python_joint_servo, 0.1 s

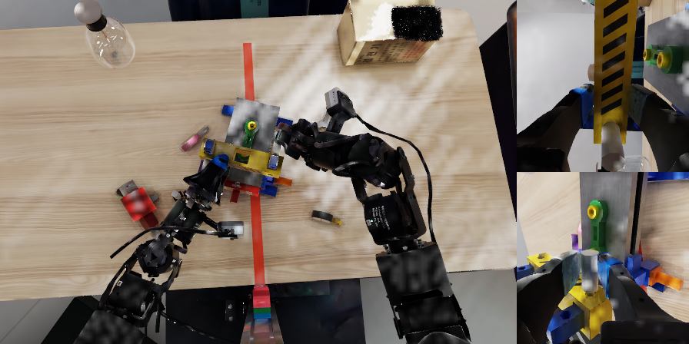R joints 17 17 -15 83 67 -22 -58, 351 -54 134, 42 59 -69, -20 -68 -71, 14. L joints 1 -22 31 69 71 33 -13, 316 46 132, 81 -58 0, 0 0 -100, 28. Camera 154 1 750, 22 -2 -98, -5 -100 1
right.servo_j([0.297, 0.289, -0.265, 1.440, 1.165, -0.381, -1.013])
right.gripper.move(0.014)
left.servo_j([0.024, -0.376, 0.539, 1.207, 1.234, 0.580, -0.225])
left.gripper.move(0.028)

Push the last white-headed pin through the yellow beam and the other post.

right.servo_j([0.258, 0.285, -0.261, 1.481, 1.164, -0.397, -0.998])
right.gripper.move(0.000)
left.gripper.move(0.000)
